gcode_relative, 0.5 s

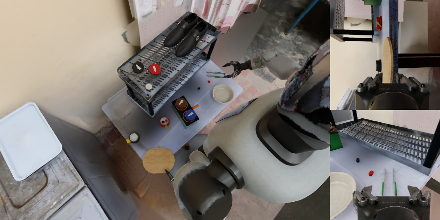R 359 -488 50, 55 60 -58, 74 -68 0, 86. L 74 252 9, 99 0 -16, -16 0 -99, 32. Camera 88 256 1091, 27 -21 -94, -62 -79 0

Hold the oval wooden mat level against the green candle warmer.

T1 G91 G1 X0.0 Y0.0 Z0.0 A0.0 B0.0 C0.0 S85.7
T2 G91 G1 X7.0 Y0.0 Z-0.4 A-0.4 B-0.7 C-0.1 S30.0
